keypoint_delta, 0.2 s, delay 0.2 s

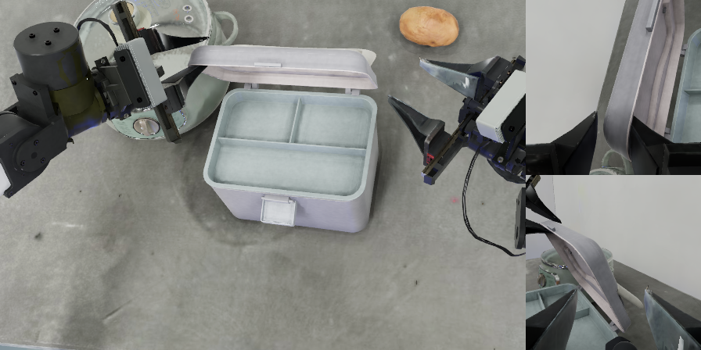R 38 577 382, -74 -2 67, 67 0 75, 54. L -198 552 451, 71 37 60, 16 74 -66, 22. Camera 818, -20 88 44, 98 22 0

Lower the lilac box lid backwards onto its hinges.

R523489569484496457469500479 L519467562493543443499570455
